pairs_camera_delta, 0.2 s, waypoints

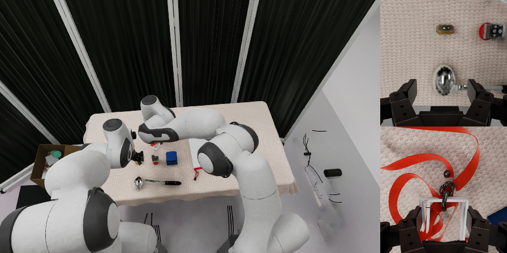R -186 75 1263, -2 58 81, 90 36 -24, 50. L -279 178 1092, 0 56 83, 99 -9 6, 62. Camera 1156, 0 -56 -83

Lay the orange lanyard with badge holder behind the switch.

R: position x=-14 y=+4 z=+27 rotation rx=+1.7 ry=+1.6 rz=+0.1 grip=-40 | L: position x=+0 y=+0 z=+0 rotation rx=+0.0 ry=+0.0 rz=-0.1 grip=-1
